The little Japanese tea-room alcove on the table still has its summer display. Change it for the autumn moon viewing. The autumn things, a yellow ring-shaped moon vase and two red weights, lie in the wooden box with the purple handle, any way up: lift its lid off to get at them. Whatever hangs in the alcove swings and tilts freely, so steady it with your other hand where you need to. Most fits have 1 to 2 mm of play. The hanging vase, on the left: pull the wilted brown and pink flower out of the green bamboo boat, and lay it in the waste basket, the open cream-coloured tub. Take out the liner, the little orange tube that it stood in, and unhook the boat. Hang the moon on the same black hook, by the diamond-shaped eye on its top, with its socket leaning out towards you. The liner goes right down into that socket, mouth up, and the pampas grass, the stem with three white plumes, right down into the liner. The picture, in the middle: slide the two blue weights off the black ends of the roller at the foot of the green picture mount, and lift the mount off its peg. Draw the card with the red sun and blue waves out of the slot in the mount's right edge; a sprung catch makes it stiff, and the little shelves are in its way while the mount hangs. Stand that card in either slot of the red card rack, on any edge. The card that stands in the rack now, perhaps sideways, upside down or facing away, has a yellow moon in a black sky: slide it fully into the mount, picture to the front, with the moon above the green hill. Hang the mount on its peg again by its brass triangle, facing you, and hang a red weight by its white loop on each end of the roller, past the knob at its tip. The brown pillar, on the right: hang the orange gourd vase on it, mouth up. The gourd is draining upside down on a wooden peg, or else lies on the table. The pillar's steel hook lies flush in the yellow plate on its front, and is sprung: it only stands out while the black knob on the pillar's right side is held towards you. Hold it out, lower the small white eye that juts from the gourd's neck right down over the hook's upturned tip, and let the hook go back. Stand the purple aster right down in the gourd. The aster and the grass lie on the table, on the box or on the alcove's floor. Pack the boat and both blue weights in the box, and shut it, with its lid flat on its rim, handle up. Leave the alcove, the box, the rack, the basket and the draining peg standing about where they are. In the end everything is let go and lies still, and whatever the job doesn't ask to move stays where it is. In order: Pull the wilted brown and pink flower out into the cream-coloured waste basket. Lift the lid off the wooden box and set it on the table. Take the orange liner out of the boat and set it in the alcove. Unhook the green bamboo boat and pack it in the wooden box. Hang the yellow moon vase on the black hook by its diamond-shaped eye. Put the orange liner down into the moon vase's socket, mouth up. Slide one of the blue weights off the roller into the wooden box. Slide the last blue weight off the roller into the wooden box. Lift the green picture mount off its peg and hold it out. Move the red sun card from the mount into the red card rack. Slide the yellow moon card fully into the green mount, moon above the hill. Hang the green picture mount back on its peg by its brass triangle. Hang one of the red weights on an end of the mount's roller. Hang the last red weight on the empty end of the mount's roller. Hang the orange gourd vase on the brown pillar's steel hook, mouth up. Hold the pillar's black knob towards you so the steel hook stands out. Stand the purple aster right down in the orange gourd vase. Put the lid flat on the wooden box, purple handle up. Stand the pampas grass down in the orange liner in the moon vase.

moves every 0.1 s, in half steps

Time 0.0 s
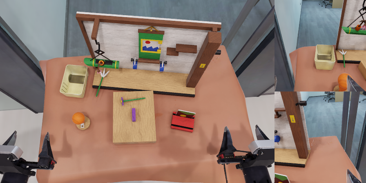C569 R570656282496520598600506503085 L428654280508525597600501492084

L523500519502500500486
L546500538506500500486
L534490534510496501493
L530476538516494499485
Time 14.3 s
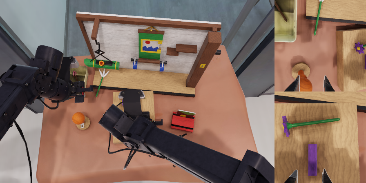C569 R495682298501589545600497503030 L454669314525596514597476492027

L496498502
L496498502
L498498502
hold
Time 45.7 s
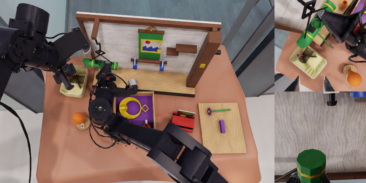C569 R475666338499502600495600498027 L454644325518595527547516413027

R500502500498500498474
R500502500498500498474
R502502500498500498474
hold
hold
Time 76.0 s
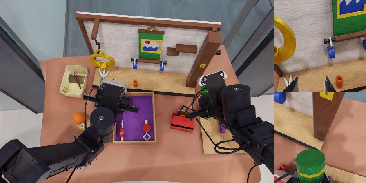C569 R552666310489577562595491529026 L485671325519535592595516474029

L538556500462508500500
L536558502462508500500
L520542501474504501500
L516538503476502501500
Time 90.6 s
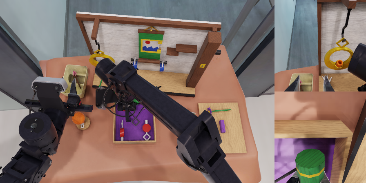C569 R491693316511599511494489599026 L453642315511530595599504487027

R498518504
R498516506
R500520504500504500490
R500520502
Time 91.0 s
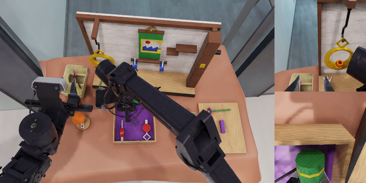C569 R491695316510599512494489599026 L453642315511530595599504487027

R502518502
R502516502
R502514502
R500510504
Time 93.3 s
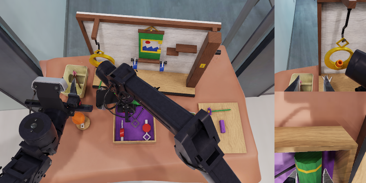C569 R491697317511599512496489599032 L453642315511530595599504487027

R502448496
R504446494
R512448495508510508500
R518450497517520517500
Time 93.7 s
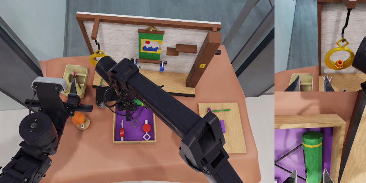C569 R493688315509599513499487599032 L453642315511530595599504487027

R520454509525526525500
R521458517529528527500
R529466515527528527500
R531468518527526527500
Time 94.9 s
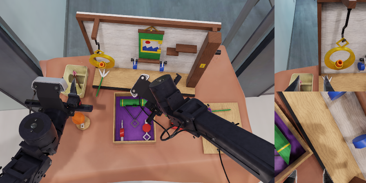C569 R516677317485580558558460571032 L453642315511530595599504487027

R539474516529528527500
R539474516529528527500
R537474516527526527500 L522518509
R533474516525524525500 L543538518502500498500
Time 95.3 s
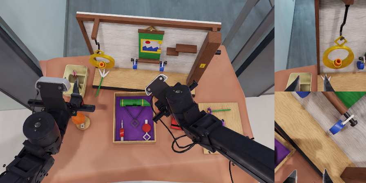C569 R523675318485570570573460556032 L454643315511531595599505487027

R525478513521518519500 L543534520
R523480511519516517500 L541528520508496496500
R526480509519516517500 L545530522510496497500
R528480509519518519500 L553534525508496496500
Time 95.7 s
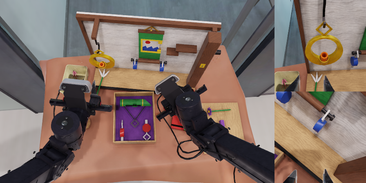C569 R529673319486560579583463542032 L466655319512530595599506486027

R520480509515514515500 L535516520508496494500
R520480509515514513500 L535518518508496494500
R524480509517516515500 L543528522508496494500
R530482508519518517500 L553540523506498496500
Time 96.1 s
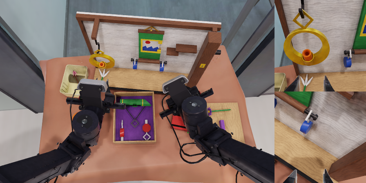C569 R533672320489553584589467532032 L474662323512527595599506486027

R522482507515512515500 L533522516506498496500
R520482507515512515500 L533520518506496494500
R524484507517516515500 L543528524506496494500
R530484508519518517500 L553542523504498496500
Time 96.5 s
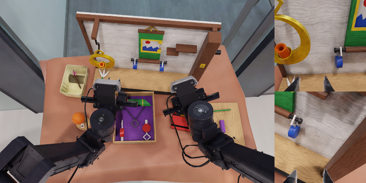C569 R536671320492546588593472523032 L481667327511525596599505487027

R522486505513514513500 L533526516504498496500
R522484505513514513500 L531524520506498496500
R526486505515516515500 L539530530508496496500
R532486506517516517500 L547540530506498498500
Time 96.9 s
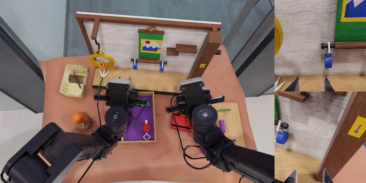C569 R540670321497539592597478513032 L489675331512523597599505487027

R524486505515512513500 L533524520
R522484503515514513500 L521514523
R524486503515514515500 L518512531
R526488503513514513500 L514516531502498498500
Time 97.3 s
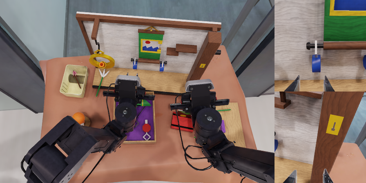C569 R545669322503531595599485502032 L496679337512520597599504488027

R520488503513512511500 L511518525
R516488501512510509500 L509514516
R518490501511510511500 L504508508
R520490501511510511500 L500504502
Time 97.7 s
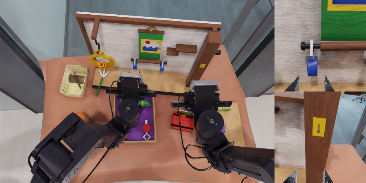C569 R548668322507526596599491495032 L497681340511520597599503488027

R520490501511510511500
R518488501511510511500
R518488501509510510500
R518490501510510508500
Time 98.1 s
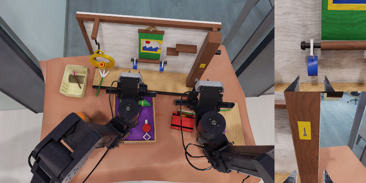C569 R550667323510522597599496490032 L497681340511520597599504488027

R512494499508506506500
R506496498504504504500
R504494498
R504496498
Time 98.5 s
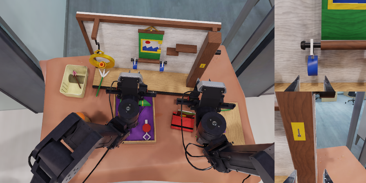C569 R551667323512520597599499488032 L497681340511520597599504488027

R502496498
R502494498
R502494498
R502496500
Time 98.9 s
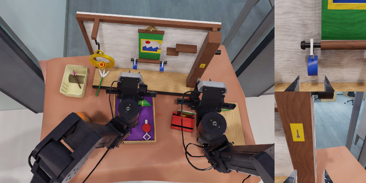C569 R552667323513520597599499487032 L497681340511520597599504488027

hold
hold
hold
hold
L501502514502500500500
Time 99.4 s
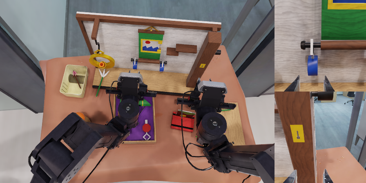C569 R552666323513520597599499487032 L497681340511520597599504488027

L503502528
L500504532
L501504528502500500500
L499504516
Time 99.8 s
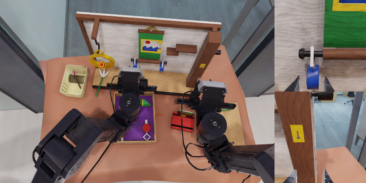C569 R552666323513520597599499487032 L497682346510519598599503490027

L501502510
L503498514
L501500512
L500502508
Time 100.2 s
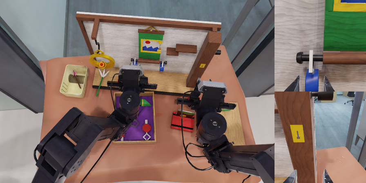C569 R552666323513520597599499487032 L497682348510519598599503490027

L502502508
L502500508
L500500506
L500500504502500502473
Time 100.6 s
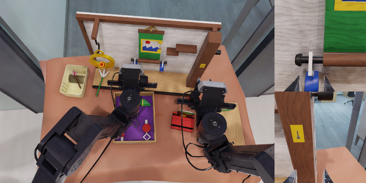C569 R552666323513520597599499487032 L498683349510519598599503490021

L500500502502500502473
L500498500502500500487
L500498500500500500487
L500498500500500500487
L504492500499502484490
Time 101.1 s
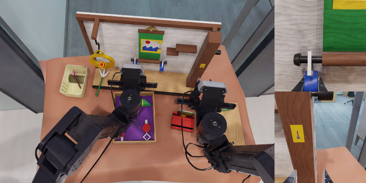C569 R552666323513520597599499487032 L498683349510518598599503489014

L508486498498504468490
L508486498499502474490
L504488500501500486490
L502490502
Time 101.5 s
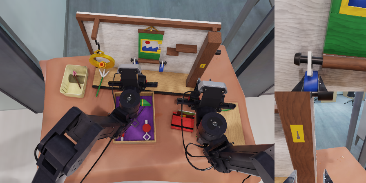C569 R552666323513520597599499487032 L498682349513518598599492489014

L502488502
L502488502
L502490502
L502490502
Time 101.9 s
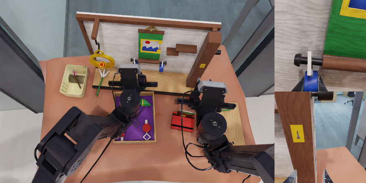C569 R552666323513520597599499487032 L498682349513518598599491489014

L502492500
L502494500
hold
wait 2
L498498500499502486490
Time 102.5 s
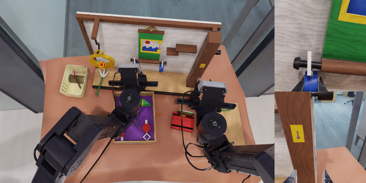C569 R552666323513520597599499487032 L499681349513517598599489489014

L494496500497502472490
L488498499497502478490
L484500501499500490490
L486500501
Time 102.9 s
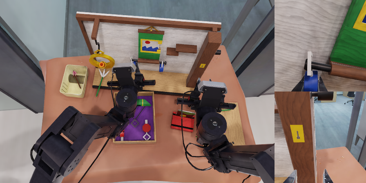C569 R552666323513520597599499487032 L497681349515517597597479489014

L486500501
L484500501502500502490
L482500501502500504490
L486500501
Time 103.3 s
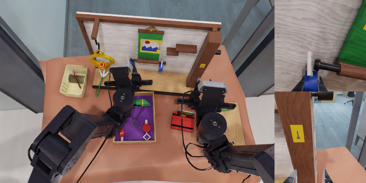C569 R552666323513520597599499487032 L494681349515517597597479489014

L488500501502502506490
L486502501502502508490
L488502501502500508490
L494500502
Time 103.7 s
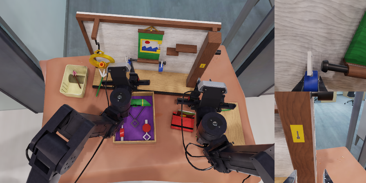C569 R552666323513520597599499487032 L492681350515517597598482488014

L498500500
hold
hold
L497502482
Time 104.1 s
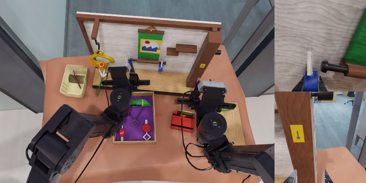C569 R552666323513520597599499487032 L492681349515517597598483488014

L498502464
L502502452484496497490
L502500452470490494490
L498506452462488492490
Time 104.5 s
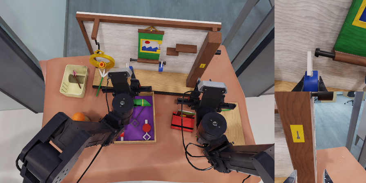C569 R552666323513520597599499487032 L493679341514527595598480492014

L495522450458488492490
L495528448456486494490
L495524446456486494490
L497522446456486494490
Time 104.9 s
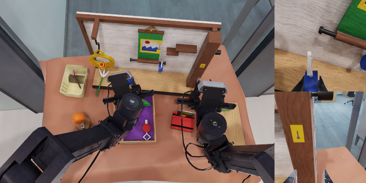C569 R552666323513520597599499487032 L494680333510547588597475502014

L495518448456486494490
L495518446456486494490
L497520442454488494490
L497520440454488494490
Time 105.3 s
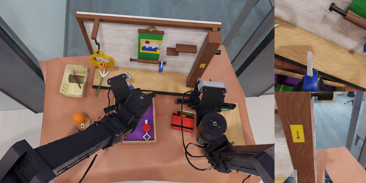C569 R552666323513520597599499487032 L494681323507570571594472518014

L497518440454488494490
L497514440454488496490
L497514438454488496490
L495514438454488496490
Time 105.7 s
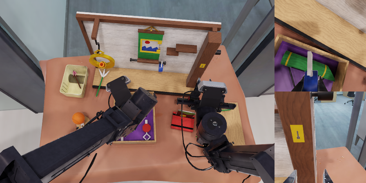C569 R552666323513520597599499487032 L495682314507586551591474532014

L495516438454488496490
L495516438454488496490
L495518436454488498490
L493524436454486498490
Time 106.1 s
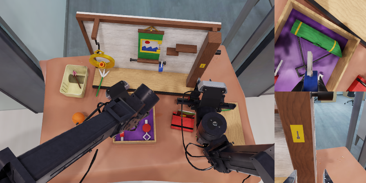C569 R552666323513520597599499487032 L497683304510596528587478544014

L491524437454486498490
L490520457468492500490
L492520464472492503490
L494522464472492501490
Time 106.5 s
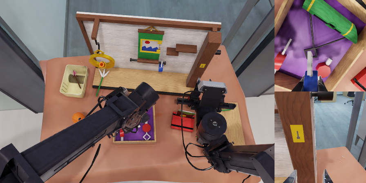C569 R552666323513520597599499487032 L497685297512599510584484552014

L492522462470492500490
L489516471478494503490
L491518478482496503490
L491522482482496503490
